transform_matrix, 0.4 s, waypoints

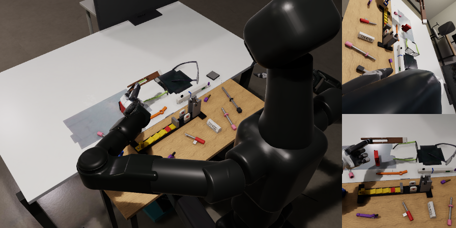R 371 -316 200, 46 75 -47, 74 -3 68, 22, tips -31 86 169, -32 132 176, -33 99 117, -52 101 114, -69 103 109. L 540 133 235, 63 -77 10, 55 36 -75, 15, tips -7 92 172, -7 131 183, 6 98 122, 25 101 123, 44 103 122. Camera -267 552 1054, 55 -39 -74, -58 -81 0
right matrix: -0.492 0.736 0.464 0.371 0.659 -0.033 0.751 -0.316 0.569 0.676 -0.469 0.200; gripper: 0.022; thumb: -0.031 0.086 0.169; index: -0.032 0.132 0.176; middle: -0.033 0.099 0.117; ring: -0.052 0.101 0.114; little: -0.069 0.103 0.109
left matrix: -0.541 0.553 0.634 0.540 -0.534 0.356 -0.767 0.133 -0.650 -0.753 0.103 0.235; gripper: 0.015; thumb: -0.007 0.092 0.172; index: -0.007 0.131 0.183; middle: 0.006 0.098 0.122; ring: 0.025 0.101 0.123; little: 0.044 0.103 0.122

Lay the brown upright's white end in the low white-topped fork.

right matrix: -0.492 0.736 0.465 0.371 0.660 -0.032 0.750 -0.316 0.567 0.676 -0.470 0.199; gripper: 0.027; thumb: -0.031 0.087 0.169
left matrix: -0.812 0.122 0.571 0.451 -0.528 0.261 -0.808 0.087 -0.248 -0.958 -0.147 0.130; gripper: 0.000
